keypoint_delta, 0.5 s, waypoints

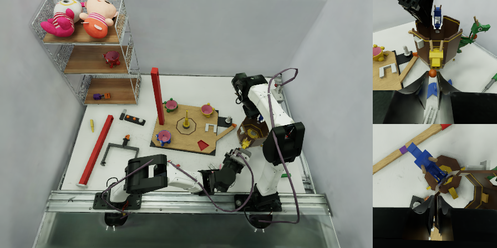R 334 783 513, 62 78 11, 17 1 -99, 4. L 245 787 337, 55 0 83, 83 1 -55, 15. Camera 953, 2 86 51, 100 -3 0

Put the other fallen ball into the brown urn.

R500500500501500496499500504 L500503500494503504519503489
